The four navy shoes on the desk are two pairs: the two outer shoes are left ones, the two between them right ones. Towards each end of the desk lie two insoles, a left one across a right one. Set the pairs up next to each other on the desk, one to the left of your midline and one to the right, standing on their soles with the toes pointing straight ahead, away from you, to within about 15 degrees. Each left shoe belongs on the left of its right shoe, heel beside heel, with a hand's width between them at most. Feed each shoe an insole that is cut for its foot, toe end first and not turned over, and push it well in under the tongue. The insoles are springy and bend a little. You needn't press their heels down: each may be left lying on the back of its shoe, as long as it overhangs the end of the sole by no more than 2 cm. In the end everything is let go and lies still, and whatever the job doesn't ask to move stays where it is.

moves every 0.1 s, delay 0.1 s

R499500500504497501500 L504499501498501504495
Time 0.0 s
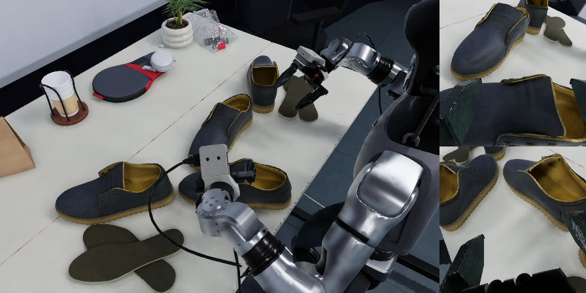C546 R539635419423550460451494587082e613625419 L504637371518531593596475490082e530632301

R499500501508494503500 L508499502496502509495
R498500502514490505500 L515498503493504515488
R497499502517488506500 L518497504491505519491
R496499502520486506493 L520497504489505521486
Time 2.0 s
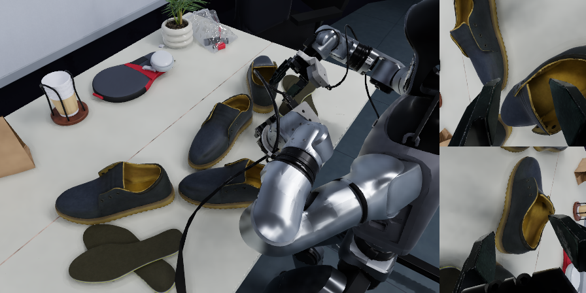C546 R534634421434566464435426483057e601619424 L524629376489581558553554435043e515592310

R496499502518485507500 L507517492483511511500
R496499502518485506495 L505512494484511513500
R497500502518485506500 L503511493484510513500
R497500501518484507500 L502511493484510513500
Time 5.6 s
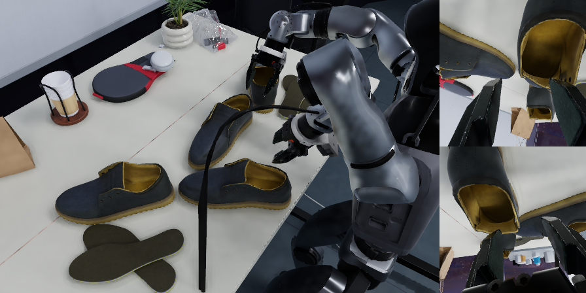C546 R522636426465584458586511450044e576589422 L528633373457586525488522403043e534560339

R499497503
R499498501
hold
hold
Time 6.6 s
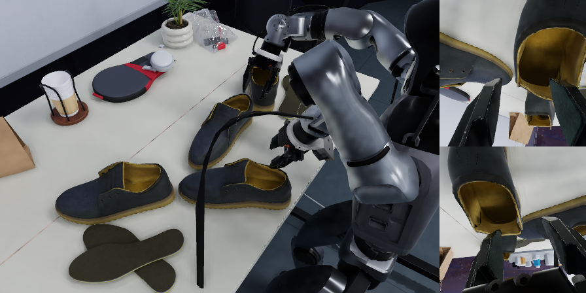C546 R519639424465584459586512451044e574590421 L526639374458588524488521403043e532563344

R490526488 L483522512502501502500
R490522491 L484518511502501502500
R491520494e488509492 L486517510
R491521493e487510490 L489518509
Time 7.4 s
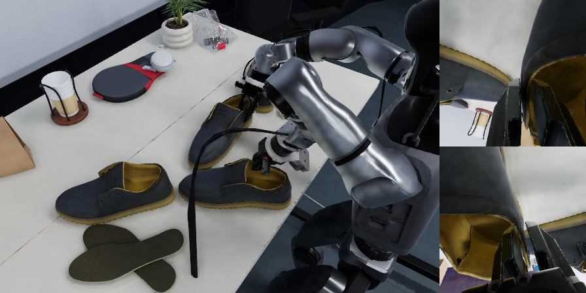C546 R514652418465584459586512451005e567597417 L518652380458587526487523404006e526574352

L501500499500501500495
R500500502 L501500499500501500495
L501500499500501500495
R500498502 L500498499
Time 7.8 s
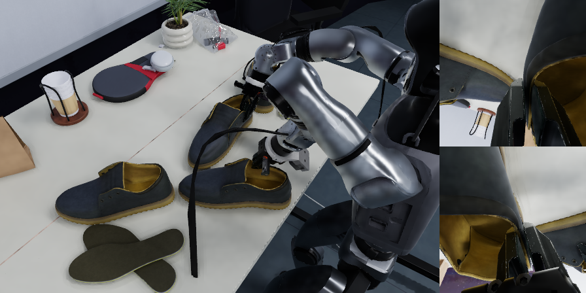C546 R514652418465584459586511450005e567597417 L518652380457587527486523404006e526574352

R500495502 L500495499
R500483501 L500483500
R499471501 L500471501
R498475499 L499476502
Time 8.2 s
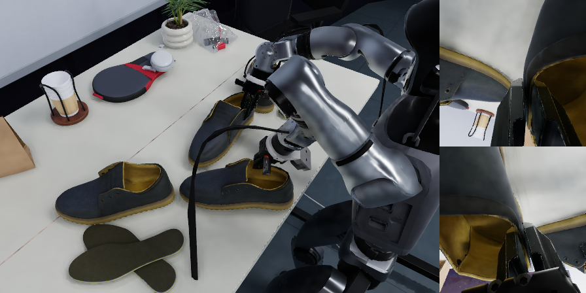C546 R514650419465585460586511449005e567595417 L519649379458587525487522403006e527572350

R498487497 L500489502
R499496497 L501498501
R498495497 L498496502
R497495498 L498496503
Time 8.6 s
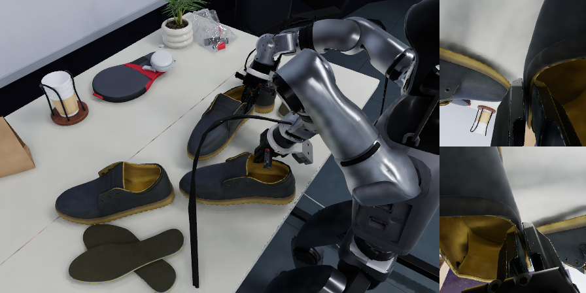C546 R515646418466585460586510450004e568592417 L519645379459588525487521403006e528568347

R497494499 L498496503
R497495499 L498497503
R498496499 L499497502
R499498499 L499498502
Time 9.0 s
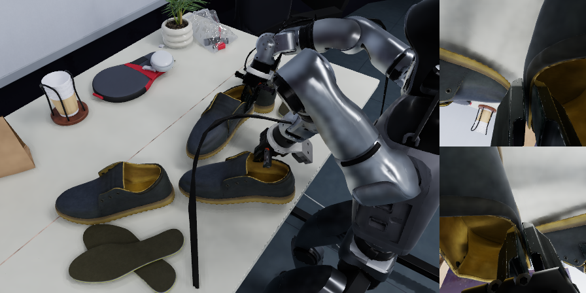C546 R514645418465585460586511450004e568591417 L519645379458587525486522403006e528568347

hold
hold
hold
hold
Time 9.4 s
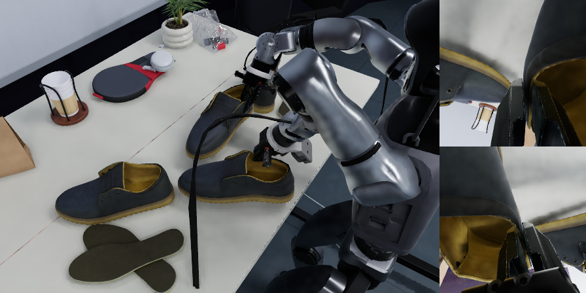C546 R514645418465584459586511450004e568591417 L519644379458587526486522403006e528568347

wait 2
R498500501500505500497
R496500502499510500497 L499500500
R495500504499517499497 L495500503500504500495
R495502505499521499497 L492499506500508500495
R495503506499524498497 L489498508499510500495
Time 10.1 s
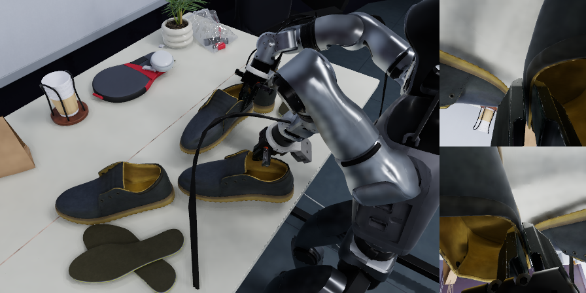C546 R512644419457584465576513437004e568588417 L518644381459587528482523404006e528567346

R495504506498524498497 L488499507499511500495
R495504506498524498497 L488500507499511500495
R494502506499524498497 L487499507499511500495e488506486
R494501506499524499497 L486499509499511501495e486509486
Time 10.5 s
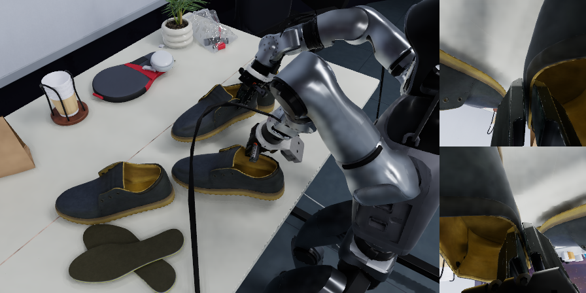C546 R510644421451584476558511419004e569585417 L514644383463587532472523407006e527567343

R494502506499524499497e500500500 L484499511500511501495
R496503506498524499497e499502500 L484500515500513501495
R495502506498524499497 L480501515500512500495
R496504507498524498497 L478502516500511500495e485518494
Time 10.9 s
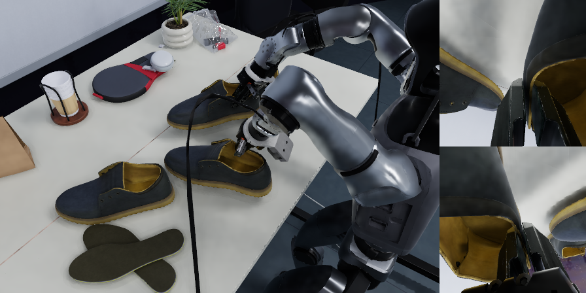C546 R507644424446584492529510405004e569584416 L508644388468587538459523412006e522571340

R496503506499523498497 L476502517499511500495e484521495
R495502508499523499497 L475499520500510501495
R497503510499524499497 L475497523501511502495
R497504510499524500497 L476498523502510501495
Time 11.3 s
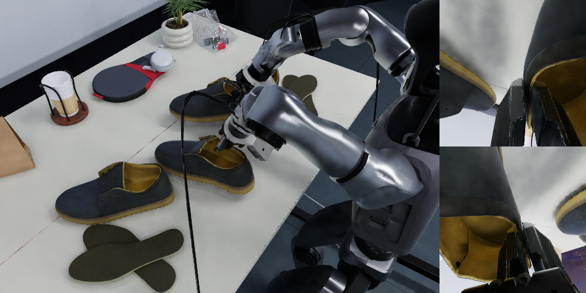C546 R506645426447584506502509400004e567585414 L500646393473588540449522417006e518578340

R498505510499524499497 L476499521501509500495e493520511
R499505511498523499497 L475498521501508500495e494522513
R499504511498523499497 L474496522502508501495
R499504513499524499497 L478497521502507501495
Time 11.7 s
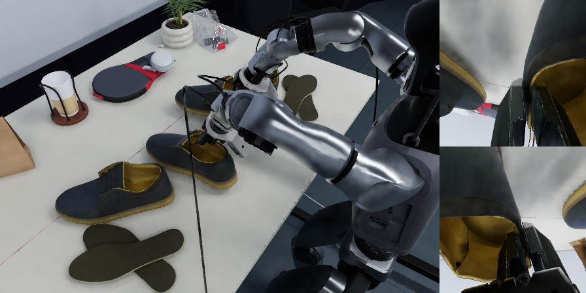C546 R505646429451585520474507404004e564587412 L492649399479588542441522423006e516585345

R499504512499524499497 L480499516502505501495
R500507513499524500497 L486502510502502501495
R501509515499524500497 L490503505
R502516513500516500497 L494506502
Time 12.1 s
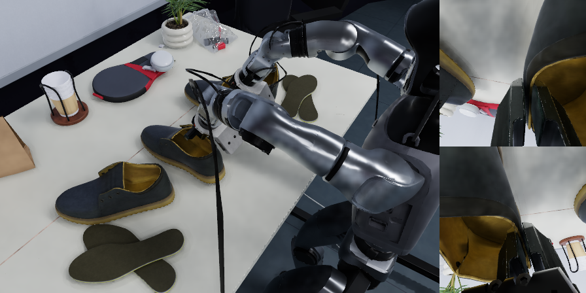C546 R504648433459585532448507415004e561592410 L488651404481588544437523426006e517591351

R503520512500508500497 L495508501
R503514510501503499497 L496506500
R501506506 L497505499
R503504504502500498536 L498505498499500501534
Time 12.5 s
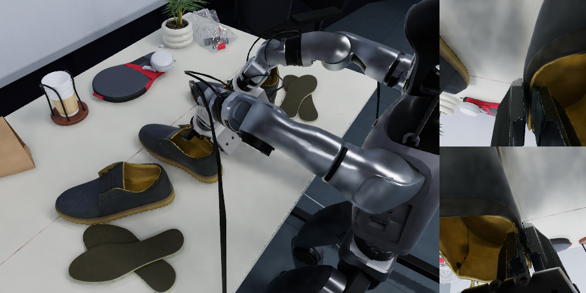C546 R504652435460585534441505419004e560596409 L488652405481587546436524427006e517593351

R504504504502500498536 L498505498499500500534
R504505503501499498528 L501504498499500499526
R504505501501499498508 L501501499500500499507
R504505500
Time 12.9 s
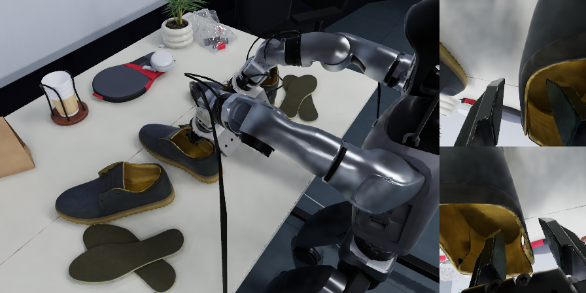C546 R504651436460585535441506419039e559596409 L487653404480587545436523427038e517593351

R503505500
R501503500
R503495498 L502493496
R506487495 L503486493
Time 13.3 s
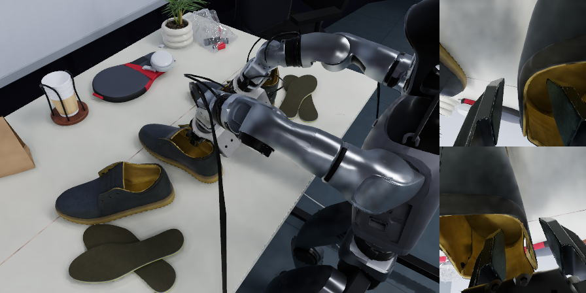C546 R505652436461585536441507419039e560595410 L487653404480587545436523426038e517592351

R512474486 L507473487
R514466479 L512466483
R517462475 L516461480e499470466
R517463471497498499500 L519463480e501476468
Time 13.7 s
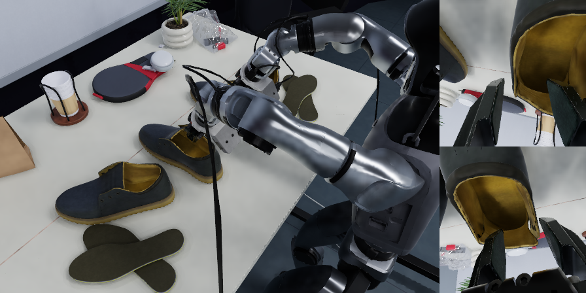C546 R510642435462584538440509420039e566587414 L487642398478587545437522425038e516584344

R511476478497498499500e515487507 L516476489
R505491485497498500500e508498505 L512490498499503499500
R499499491 L506500502
R498497495 L505499503
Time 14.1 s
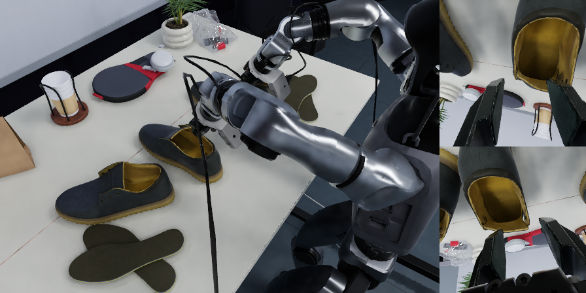C546 R514635430463586536441508420039e571582417 L490635393479587544437522426038e516578336

R498498495 L504499504
R498498496 L503499504
R498499497 L502499503
R499499498 L501499502
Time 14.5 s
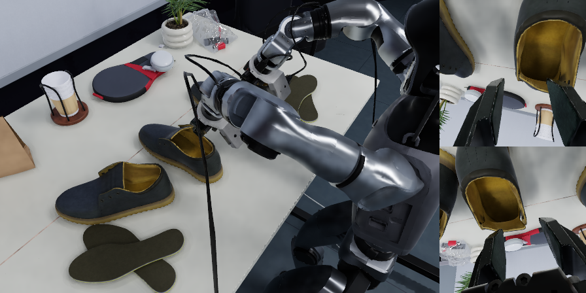C546 R513635429462585535442507419039e571581417 L491635394479587544436522426038e516578337

hold
hold
hold
hold
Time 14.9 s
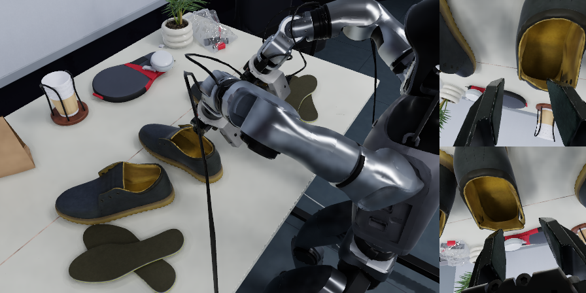C546 R513635429461585535442507419039e571581417 L491635394480587545436523426038e516578337

R505500504500504499500 L497501495499495501500
R509500508499509500500 L493501491499491501500
R515501514498516500500 L489502484498485502500
R519501518498520500500 L484500480497480503500
R521502519498522499500 L483500477497478503500
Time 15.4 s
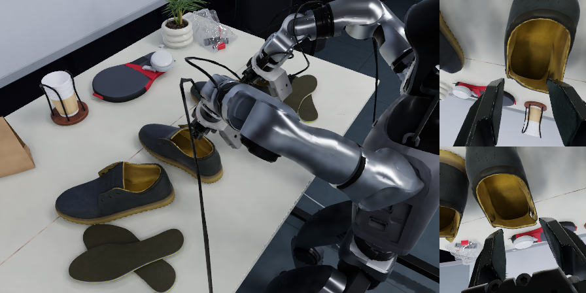C546 R517634432465585539432506427039e573581418 L488635391473587540445520419038e516578335

R522502519498522499500 L482501477497477503500
R522502519498522500500 L482501476497478503500
R523502520498523500500 L482500476496478503500
R523502520498523500500 L482500475497477503500
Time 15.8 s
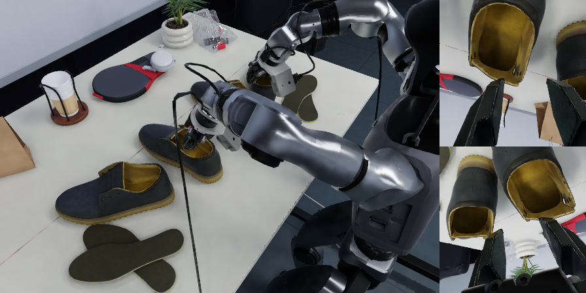C546 R524634439477586546415505447039e577582420 L482635384460587528468515407038e516577332

R522502519497523500500 L482500476497477503500
R522502520497523500500 L482500475497477504500
R522502520497523499500 L482500475496477504500e497506498
R523501521498523500500 L482501475496477503500e496507499
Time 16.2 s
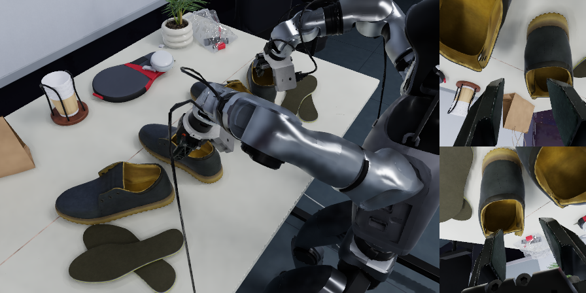C546 R532634446490587548404504472039e580582422 L476635376451586513493511401038e516578332

R523501521498523500500 L482500477497477503500
R515501514499515500500 L486497485499485503500
R513501512499514500500 L489499487498487503500
R513500512499513500500 L490500486498487502500
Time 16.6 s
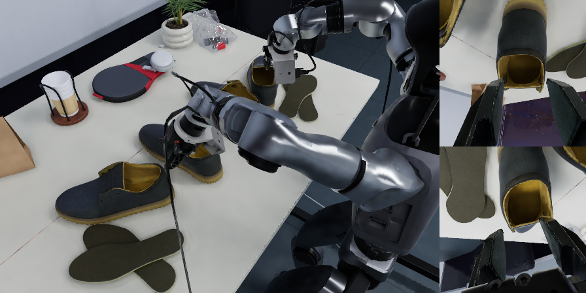C546 R538634452500588548400504494039e581583423 L471635370447585499515508402038e515580332

R514501513499514500500 L488500483498486503500
R510501509499510499500 L491500487498490502500
R505501505500506499500 L493500489498492502500
R502500502 L493500490498492501500
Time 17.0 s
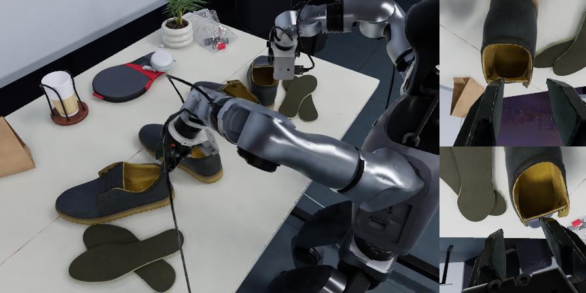C546 R542634455507588546400504508039e582584423 L468635366446584491527507404038e515580333

L493501490498492501500
L493501490498492501500
L493500490498492502500
L493500490498492502500
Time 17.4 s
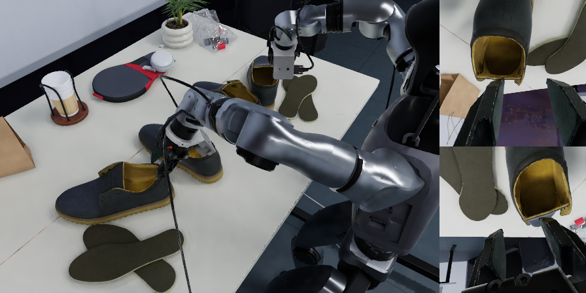C546 R542634455508588547400504509039e582584423 L466636363447583485537506407038e514581334

L494500492498494502500
L496500494499497501500
L498499496
L498500496
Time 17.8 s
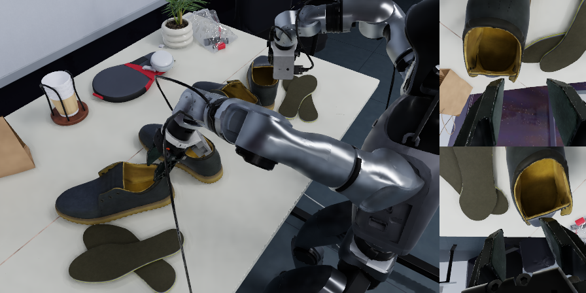C546 R542634455508588547401504509039e582584423 L465636362446583482540506409038e514582335

L498500496
L499500496
L499500497
L499500498
hold
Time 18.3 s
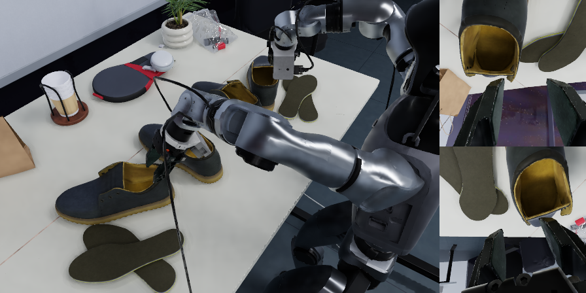C546 R542634455508588547401504509039e581584423 L464636361447583481541506409038e514583335

hold
R501512506499499501500 L492509498
R501523513 L484518496499500500500
R500532518 L476525494
R499532521 L473526494
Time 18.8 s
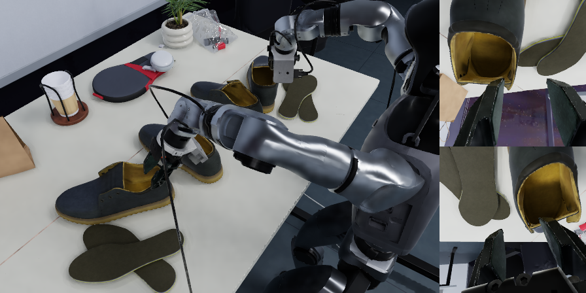C546 R543640457508589545401505509039e581587424 L462641360448583480542504409038e513586336

R500522517 L479517495
R501520517 L480515496
R502523518 L480517496
R501518513501499500461 L484513496500500502461
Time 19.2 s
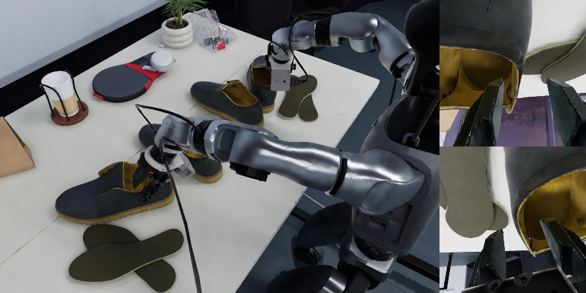C546 R543652463507589544400504508039e577594424 L455652358449583479541503409038e512595340

R501505509502499501461 L490501499501500503461
R501497505502500501475 L495495499501500502475
R500498502501499501494 L498497499500500501494
R499498502501499501494 L498497500501500501495
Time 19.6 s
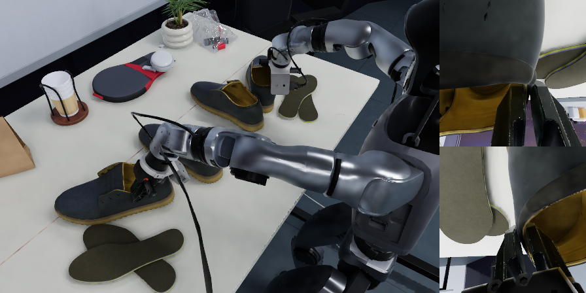C546 R543654465508589545400504509007e576596423 L453653358448583480541504409006e512600342

R499498502501499501494 L498497500501500501495
R499489502 L498495500
R500481501 L498492500
R502464501 L498480500
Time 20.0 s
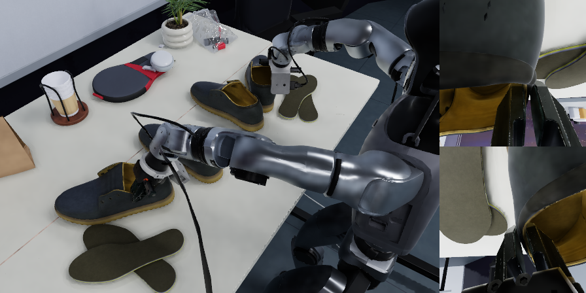C546 R543652465506589545400503507007e577595423 L453653358448583480541504409006e512599341

R503453500 L498468500
R502458499 L498474500
R500471497 L499488500
R500482498 L500497500
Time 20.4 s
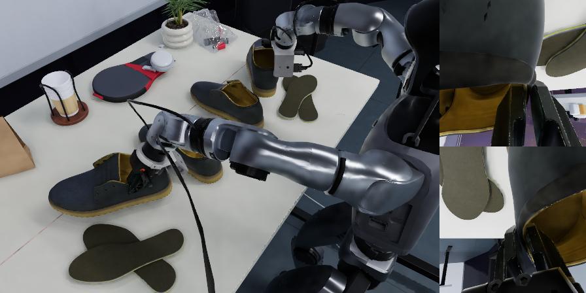C546 R544639465506588547400503507007e579589423 L452645358447583480541505409006e512595340

R500484499 L499497500
R500485501 L498496500
R500486500 L498496500
R500487500 L498496500
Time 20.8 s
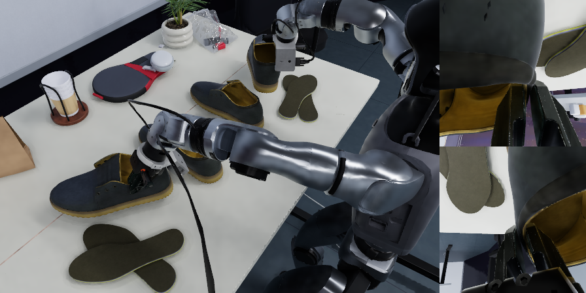C546 R544634465507588546400504507007e579586423 L452645358447583480541504409006e512595340

R499487499 L499497500
R499488500 L499498501
R499490500
R499493500
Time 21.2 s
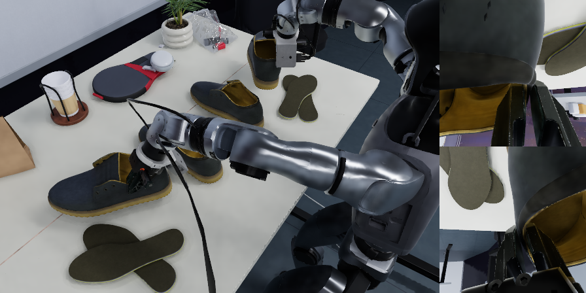C546 R544632465507588546400504507007e579586423 L452645358447582480541504409006e512595340

R499495500
R499495500
R499495500
R499495500
R499497500
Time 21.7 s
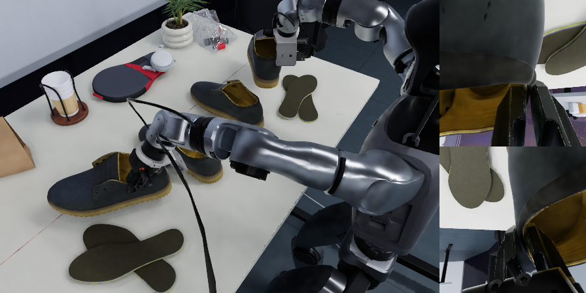C546 R544631465507588546400504507007e579585423 L452644358447582480541505409006e512595340

hold
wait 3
R493491494500496500494 L501500500500502500495
R487483488500491500494 L501501501499504500495
R479479480500485500494 L502502502499508500495
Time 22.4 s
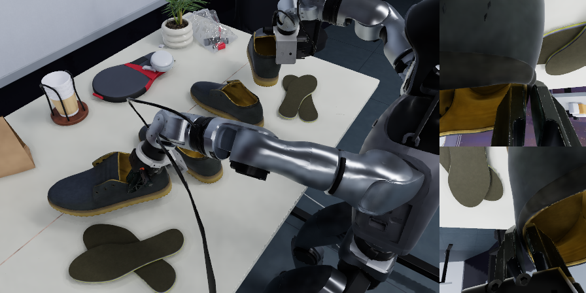C546 R542627464504588547400503504007e579584422 L453645358447583481540505408006e512594340

R475480475500482499494 L501501502498511501495
R478486476500484499494 L501500501498511500495
R476491474500483499494 L502501503498512500495
R475495472501482499494 L502501503498513500495
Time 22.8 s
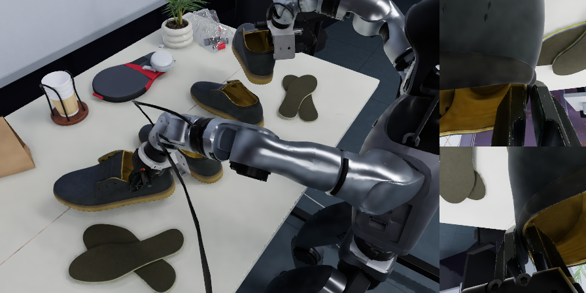C546 R534621457496588547401502487007e577580420 L453645359445583487529504404006e512592338

R477498475501484499494 L502501502499510500495
R476500475501483500494 L502502502499511500495
R475501474501482500494 L502502503499512500495
R477501476501484500494 L502501502498511500495
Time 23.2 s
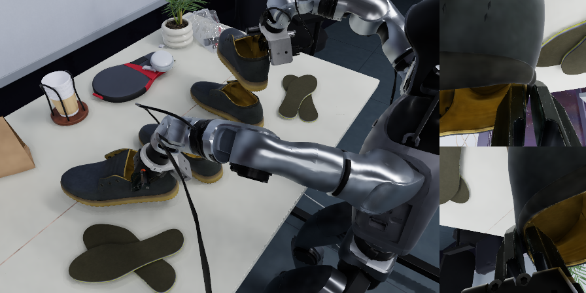C546 R526620448486588546406502467007e574579417 L454645360444583494516503401006e512591336

R476501474501483500494 L502501503498511500495
R474501473501483500494 L503501504499512500495
R476500476501484500494 L502501503499510500495e499501491
R477499477501484501494 L502501503499511500495e499502491
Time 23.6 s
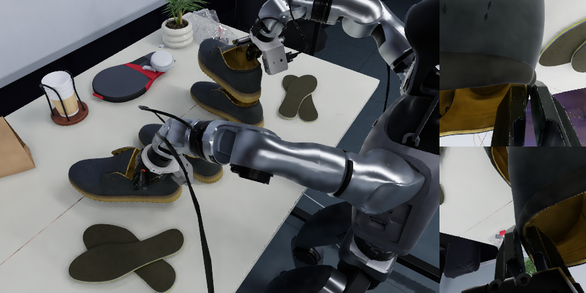C546 R516621438477588542414502448007e569579414 L454646361444583500503502400006e512590334

R476499477502484501494 L502501505499512500495
R478500477501485501494 L503501504499511500495
R477507478500485500494 L504503504499512499495
R478512481500486500494 L504502505499513499495
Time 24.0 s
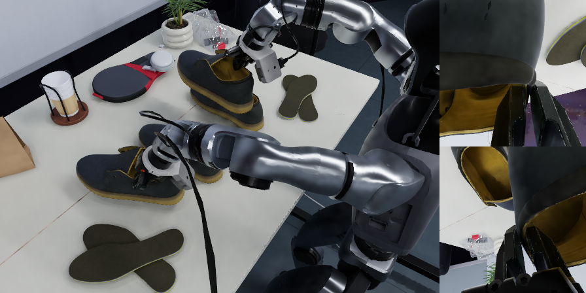C546 R509621431470587539424502435007e564580410 L455646361444583505493501400006e511590332

R482513485500489500494 L503501504499510500495
R492522497500495498494 L502500503499511500495
R498532507500500497494 L502501504499513500495
R499542505499500497494 L504502505499515500495
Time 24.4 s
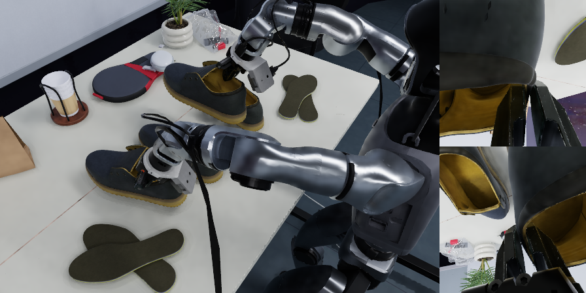C546 R503627426465587534432501427007e559584405 L456647363446583512479500402006e512589331

R500542505 L503501504499514500495
R500532504 L502500503500511501495
R501534502501500499494 L503506503499510500495
R500537502500500499494 L502510503499509500495
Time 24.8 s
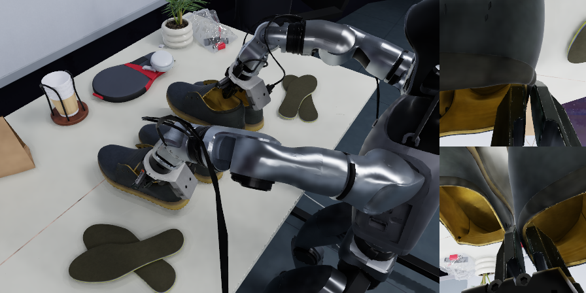C546 R503641426467589532432501427007e558591406 L457647364449584519464499407005e512589331

R501531503 L501509503500507500495
R500524503 L501513502500504500495
R500519505 L500514500
R501515503 L500512500
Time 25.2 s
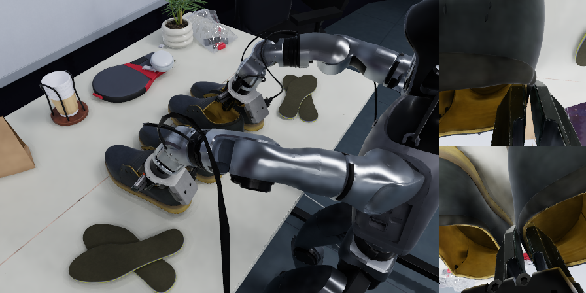C546 R504650426468589532432501427007e558596406 L457650364450584522458499409005e511590331

R501508502 L501506501
R500503502501500499516 L501503502500501499534
R501503501501499499516 L502503501500501499534
R503503502501499498512 L502504500499501499526e499504497
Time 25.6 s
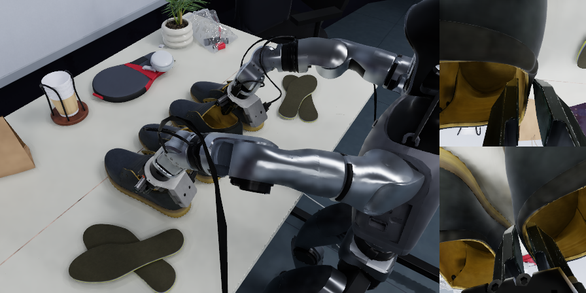C546 R502652426466589532431500427020e557598406 L456651365449583523458500409032e511592331

R505505503 L504506498499501498507
R503504499 L504505499
R502503499 L502503498
R502503500 L501502499
